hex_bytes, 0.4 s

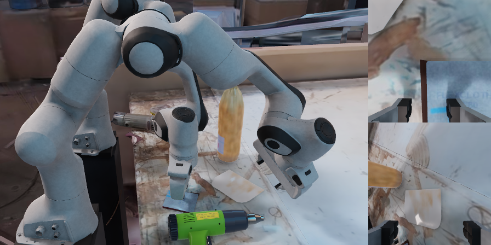R 260 659 889, -28 82 50, 54 56 -62, 77. L -1 761 939, 0 100 1, -21 1 -98, 39. Camera 781, 0 48 88, 100 0 0

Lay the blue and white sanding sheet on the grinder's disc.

8008008008008008000028028057FD8008008007D0
